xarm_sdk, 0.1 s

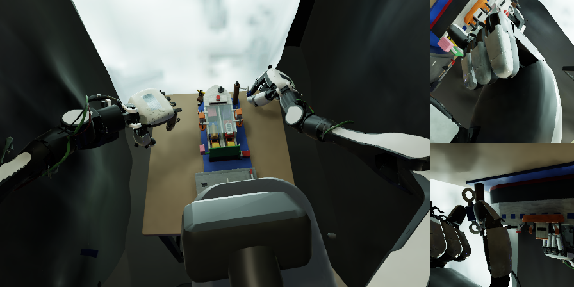R 619 -107 55, 28 92 -26, -96 28 -6, 12, tips 44 92 64, 45 53 69, 22 75 5, 35 74 -9, 46 75 -28. L 432 170 125, -33 -39 -86, 65 -76 10, 42, tips 38 -107 74, 39 -40 76, 22 -73 14, 35 -74 -2, 50 -73 -16. Camera 22 43 765, 51 -3 -86, -4 -100 1
right.set_servo_cartesian([618.9, -107.1, 55.4, -166.4, 74.7, -93.0])
right.set_gripper_position(110)
right.move_thumb(43.5, 91.8, 63.8)
right.move_index(45.0, 53.4, 69.4)
right.move_middle(21.7, 74.5, 5.1)
right.move_ring(34.9, 74.4, -8.9)
right.move_little(46.2, 74.7, -28.1)
left.set_servo_cartesian([431.9, 170.0, 124.7, 173.4, 29.9, 37.2])
left.set_gripper_position(382)
left.move_thumb(38.2, -107.2, 73.6)
left.move_index(39.1, -39.8, 75.9)
left.move_middle(21.9, -73.2, 13.7)
left.move_ring(35.5, -73.9, -1.9)
left.move_little(50.4, -73.2, -16.1)

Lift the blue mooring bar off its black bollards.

right.set_servo_cartesian([620.4, -99.6, 55.1, -165.8, 74.9, -92.3])
right.set_gripper_position(0)
right.move_thumb(43.6, 91.9, 63.8)
right.move_index(45.1, 53.4, 69.4)
right.move_middle(21.7, 74.6, 5.1)
left.set_servo_cartesian([431.9, 170.1, 124.5, 173.5, 29.9, 37.2])
left.set_gripper_position(435)
left.move_thumb(38.3, -106.7, 73.5)
left.move_index(39.2, -40.2, 75.8)
left.move_middle(21.9, -73.2, 13.8)
